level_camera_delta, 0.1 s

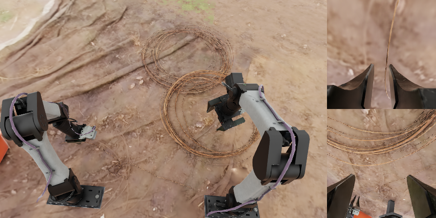R 247 720 423, -1 98 21, 39 19 -90, 87. L -403 911 399, 33 94 -2, -9 1 -100, 25. Camera 1157, 2 84 55, 100 -3 0

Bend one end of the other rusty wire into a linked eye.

R500500500500500500501 L500498498499500501501
